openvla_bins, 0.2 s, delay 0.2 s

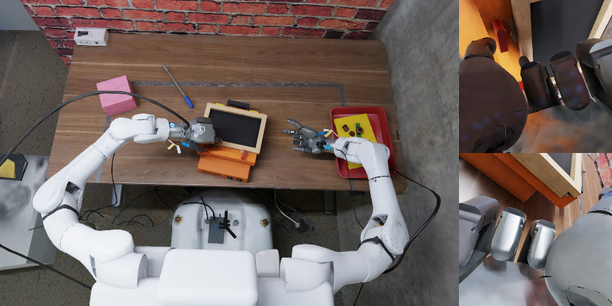R 222 -95 1279, -92 -36 12, 1 -33 -94, 92, tips -33 -105 249, -33 -214 250, -3 -137 150, 18 -140 143, 34 -152 127. L -74 -27 1231, 11 25 96, 87 -49 3, 37, tips -48 143 239, -46 187 238, -19 146 142, 0 150 132, 19 159 122. Camera 1306, 1 -32 -95

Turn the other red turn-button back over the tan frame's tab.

128 128 128 128 128 128 255 128 128 128 128 128 128 128 128 128 128 128 128 128 128 128 127 120 130 128 128 128 108 128 128 128 128 128 128 128 128 128 128 128 128 128 128 128
